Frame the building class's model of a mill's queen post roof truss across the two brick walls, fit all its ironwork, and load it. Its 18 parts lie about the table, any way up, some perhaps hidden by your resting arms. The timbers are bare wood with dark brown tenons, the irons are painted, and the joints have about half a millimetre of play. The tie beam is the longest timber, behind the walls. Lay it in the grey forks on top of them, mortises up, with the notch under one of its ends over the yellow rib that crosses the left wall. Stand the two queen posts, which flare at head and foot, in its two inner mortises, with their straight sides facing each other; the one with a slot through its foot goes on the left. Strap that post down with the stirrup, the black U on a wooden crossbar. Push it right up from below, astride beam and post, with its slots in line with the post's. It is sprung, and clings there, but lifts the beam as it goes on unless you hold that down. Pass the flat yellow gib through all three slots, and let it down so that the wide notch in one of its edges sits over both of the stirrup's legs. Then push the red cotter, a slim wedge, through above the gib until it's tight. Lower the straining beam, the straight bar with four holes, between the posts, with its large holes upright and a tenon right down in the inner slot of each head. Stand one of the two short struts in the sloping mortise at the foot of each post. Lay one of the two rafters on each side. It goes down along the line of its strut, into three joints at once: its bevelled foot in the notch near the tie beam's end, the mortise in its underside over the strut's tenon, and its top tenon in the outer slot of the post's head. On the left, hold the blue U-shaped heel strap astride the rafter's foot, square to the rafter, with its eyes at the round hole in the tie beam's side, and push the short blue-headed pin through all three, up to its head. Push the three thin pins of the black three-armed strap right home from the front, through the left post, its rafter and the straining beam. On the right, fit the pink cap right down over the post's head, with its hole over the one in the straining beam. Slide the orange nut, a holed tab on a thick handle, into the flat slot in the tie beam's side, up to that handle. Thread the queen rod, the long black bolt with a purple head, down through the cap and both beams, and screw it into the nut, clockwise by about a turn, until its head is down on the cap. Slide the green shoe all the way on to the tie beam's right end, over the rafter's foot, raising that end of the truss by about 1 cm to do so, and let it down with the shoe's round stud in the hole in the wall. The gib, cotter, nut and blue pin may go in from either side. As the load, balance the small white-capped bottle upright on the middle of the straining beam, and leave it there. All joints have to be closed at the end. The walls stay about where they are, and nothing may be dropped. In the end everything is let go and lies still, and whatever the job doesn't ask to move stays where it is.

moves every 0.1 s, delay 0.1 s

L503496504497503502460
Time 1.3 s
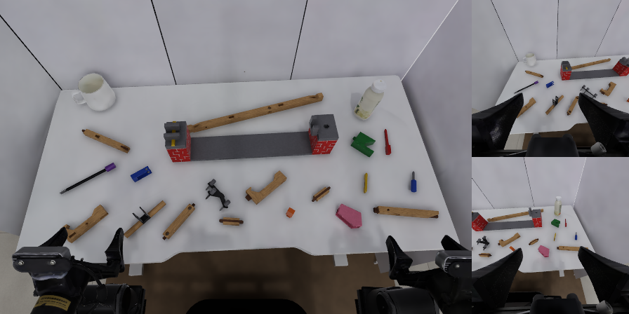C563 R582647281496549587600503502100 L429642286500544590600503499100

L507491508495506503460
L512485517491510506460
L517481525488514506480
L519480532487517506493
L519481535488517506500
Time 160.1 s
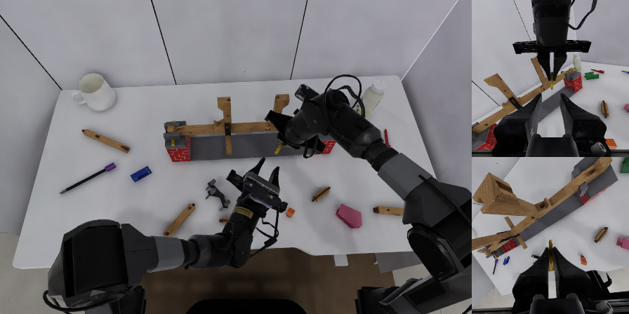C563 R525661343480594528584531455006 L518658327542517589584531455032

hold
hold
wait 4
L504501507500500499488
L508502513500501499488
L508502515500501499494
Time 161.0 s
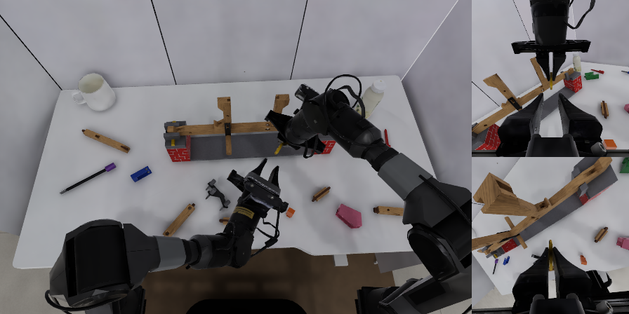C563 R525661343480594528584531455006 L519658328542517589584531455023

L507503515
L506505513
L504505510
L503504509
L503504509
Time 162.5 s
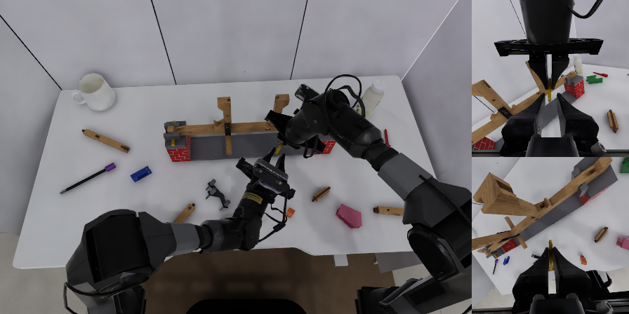C563 R525661343480594528584531455006 L524659335543515589584530454020

L500502501
hold
hold
L500500501500500500479
L500499500500500500479
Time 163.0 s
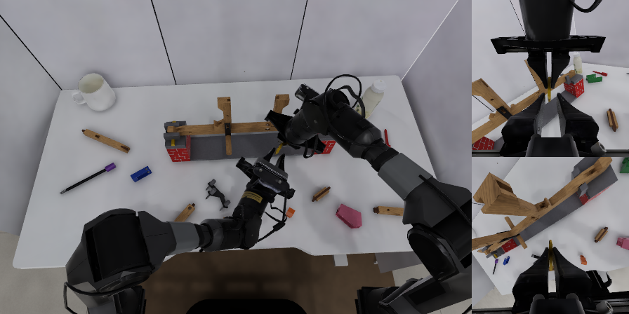C563 R525661343480594528584531455006 L524660336543517589584530454013

L500500500500500500493
L500500500500500500495
L500500500500500500495
L500500499500500500495
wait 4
R500500500500500500514
R502501501500500500513
R502501501500500500509
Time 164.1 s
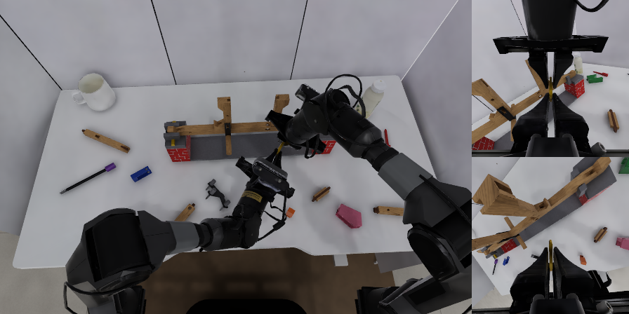C563 R525661343480594528584531455014 L523660336543517589584530454005

hold
R502493498
R504486496
R505481494
R506479492
R519481490502497498500
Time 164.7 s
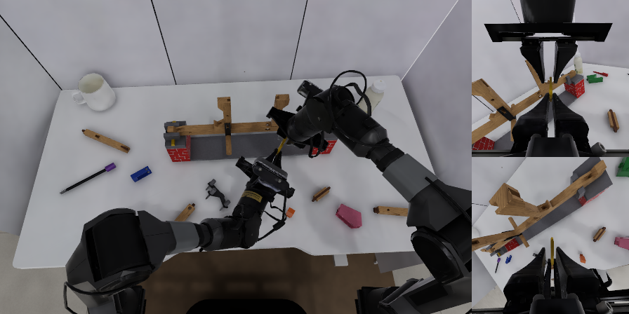C563 R525656342480594529584532455018 L523660336543517589584530454005

R531482489506493497500
R538485490508490495500
R541488489509489494540
R541490488510488493540
R539491488510489493527
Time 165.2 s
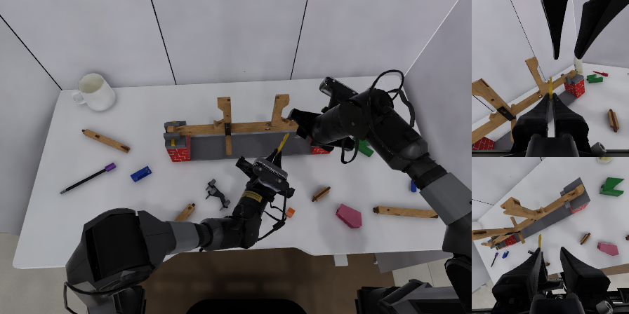C563 R537648337479591535588533467043 L523660336543517589584530454005

R539493486511488492507 L495502502499497499495
R540494484512488491500 L491503503498495497495
R535496485510489492500 L489503503497494497495
R535499484510490491500 L483505504496491495495
R536500481511489489500 L477506506495488493495
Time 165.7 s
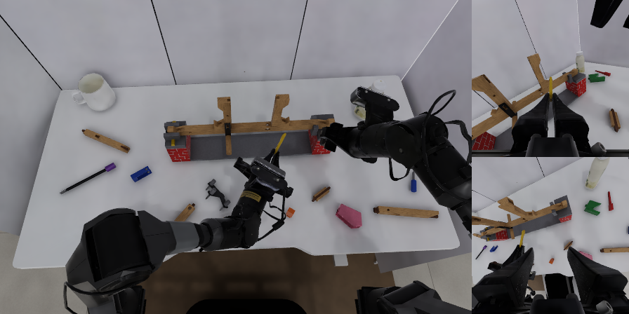C563 R551643330480587546595529485060 L521661337540519590586528456005

R530501483510491491500 L479504505496488493495
R531503482510490489500 L476505505496487492495
R533505479511490487500 L473506506495485492495
R526505483509492489500 L478505505496488493495
R524507484508492489500 L475506504496486493495
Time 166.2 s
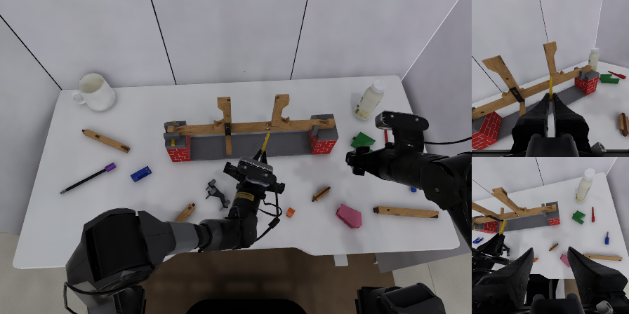C563 R563643321484582556598518502060 L513665339527523594593518469005

R524508483508492488500 L471507505496484492495
R522509484508493488500 L466509505495482492495
R516508487506494490500 L467509505495482492495
R511506493504496493500 L474507504497486494495
R508504497502498495500 L478505505498488495495
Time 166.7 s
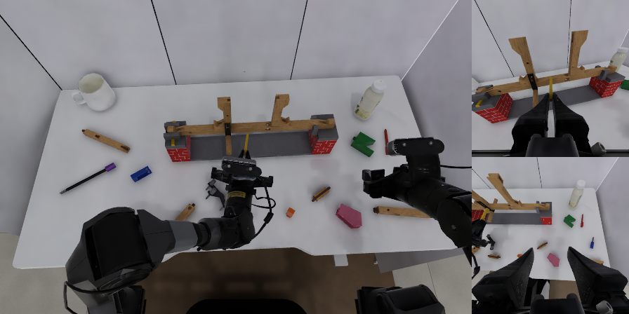C563 R571645314488577563599506512060 L502668341510528595599508488005

R505503500501499497500 L481504505499490496495
R504503500 L483505505499491497495
R503503500 L485504505499492497495
R503503500 L488503506499494498495
R502502501 L491502507499495498495
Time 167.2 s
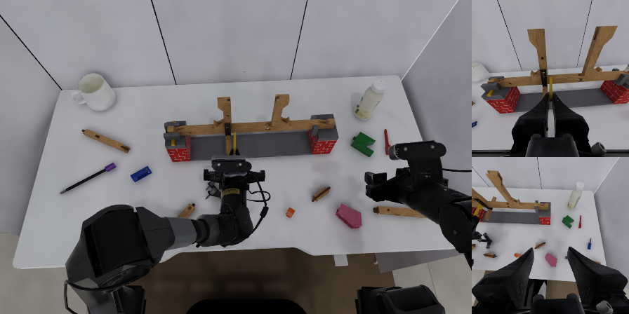C563 R572646314489576563599503513060 L495670342500531595600503499005

R502501501 L493502508500496498495
L494502508500496498495
L496502507500497498495
L499501504
L500500503
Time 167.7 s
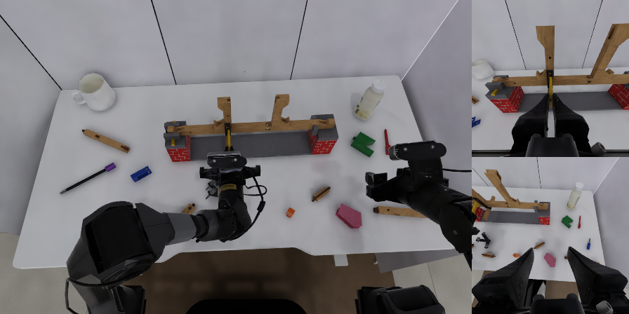C563 R572646314490576564599502514060 L492671345496531595600502504005

L501500502
hold
hold
hold
hold
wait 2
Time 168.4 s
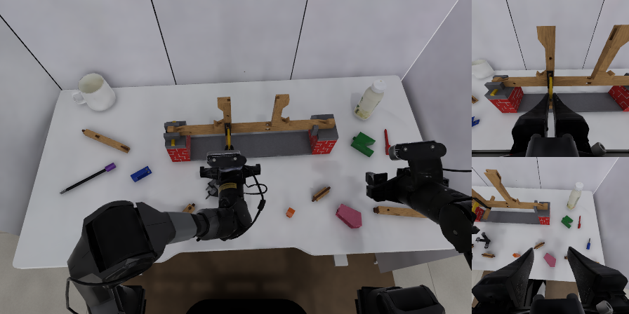C563 R572646314490576564599502513060 L492671345496531595600501504005

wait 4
L499500502
L498501505
L498501505
L499500503
L501499502
L502499501
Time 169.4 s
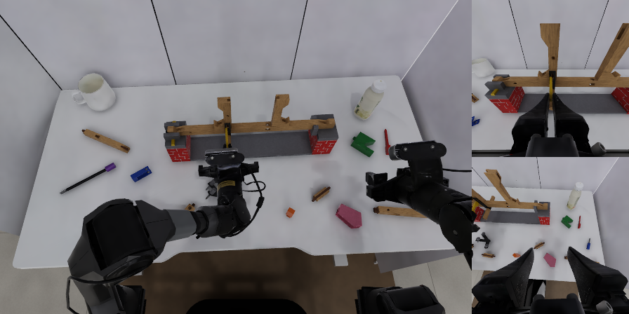C563 R572646314490576564599502513060 L491671347494532595600501506005

L503498501
L503498500
L503498500
L502499500
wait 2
L500500501
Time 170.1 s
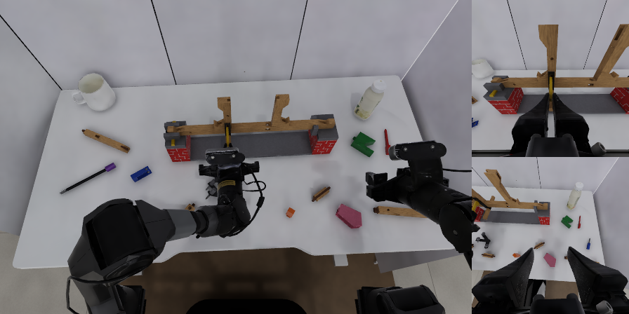C563 R572646314490576564599502513060 L492671347495531595600501505005

L500500501
L500500502
L500499504
L499499505
L499499505
L499500505
L500500505
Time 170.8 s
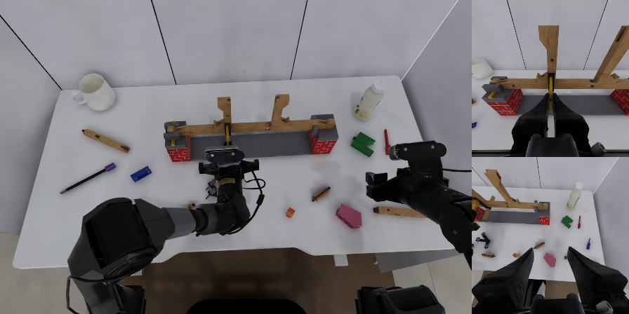C563 R572646314490576564599502513060 L491671348495531595600500505005

L500500507
L500500508
L500500508
L499500508
L499500509
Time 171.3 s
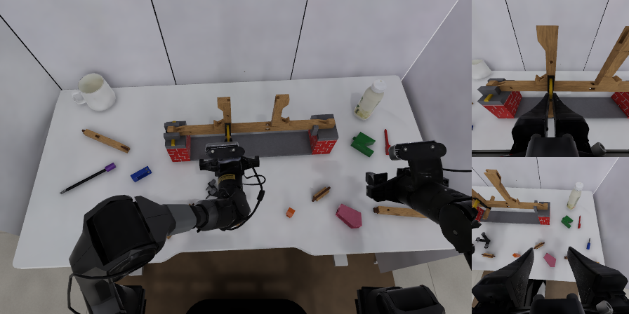C563 R572646314490576564599502513060 L492671351496531595600500505005

L499500508
L499500508
L499500509
L499500508
L499500508
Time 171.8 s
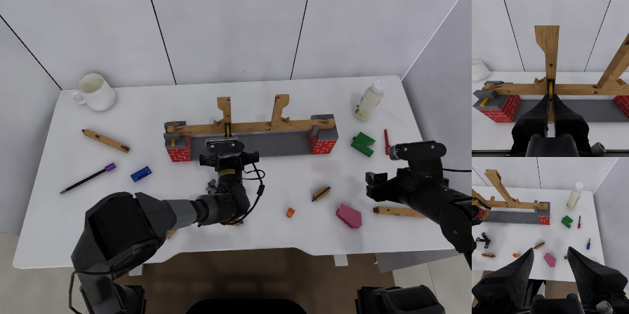C563 R572646314490576564599502513060 L492671354496531595600500505005

L499500509
L499500508
L499500508
L499500509
L499500508
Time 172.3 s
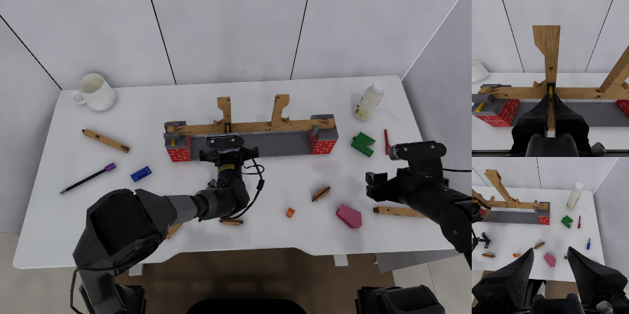C563 R572646314490576564599502513060 L491671357496531595600500505005

L499500505
L500500503
hold
hold
hold
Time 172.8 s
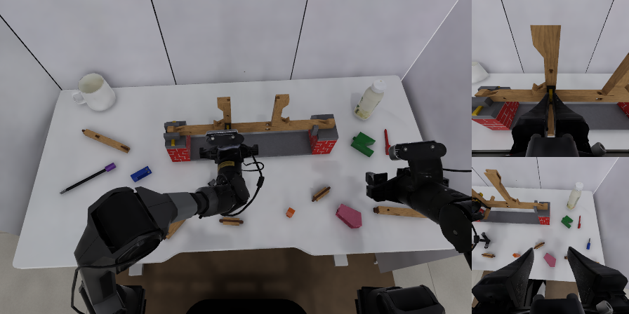C563 R572646314490576564599502513060 L491671359496531595600500505005

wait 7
L500500499
L500501498
L500501498
L499502499
L499503499
L499505499
L499505499
L499505499
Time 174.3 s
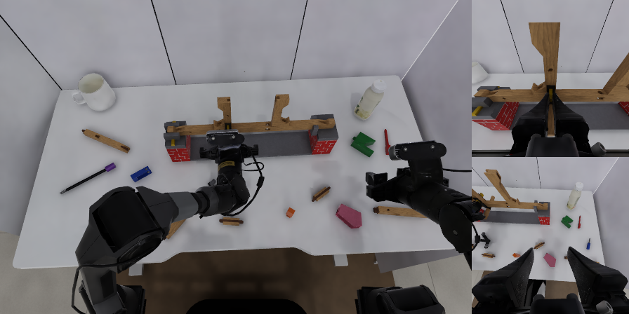C563 R572646314490576564599502513060 L491671359495532595600501505005

L498505499
L498506498
L498505498
L498505498
L498505498
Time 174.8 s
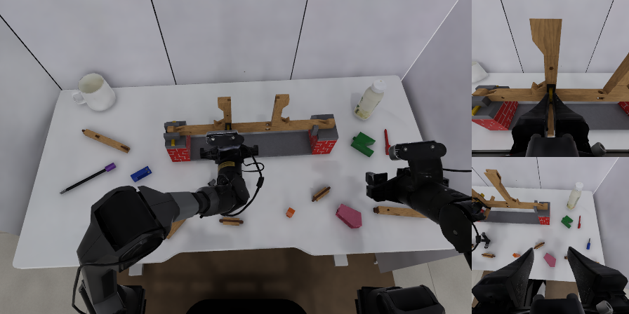C563 R572646314490576564599502513060 L491672359496531595600500505005

L498505498
L498505498
L498505498
L499504498
L498504498
L498504499
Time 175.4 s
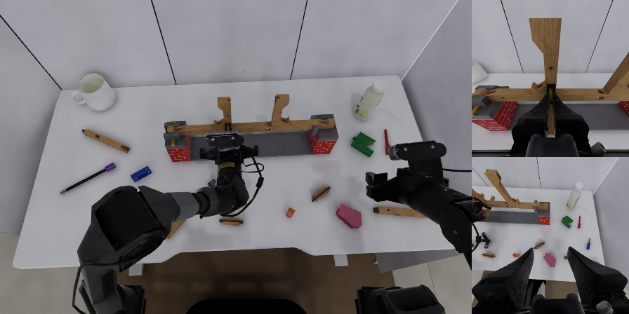C563 R572646314490576564599502513060 L491672359496531595600500504005

L498503499
L499502499
L499502499
L499502499
L499502499
L499502499
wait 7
R505507508500502498481 L500498501500500500514
R511513517501504497481 L500497501501500500513
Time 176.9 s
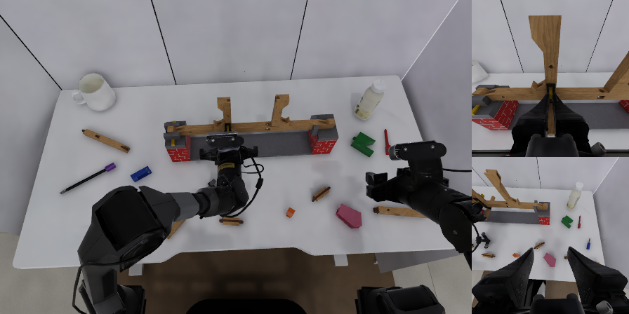C563 R572646314490576564599502513055 L491673359496531595600501504007

R519518524502506495491 L500496501501500500509
R524523527502507494500 L503491502
R524523526502507494500 L503489503503501498500
R526523525503507494500 L504487498
R528523525503507494500 L504485493
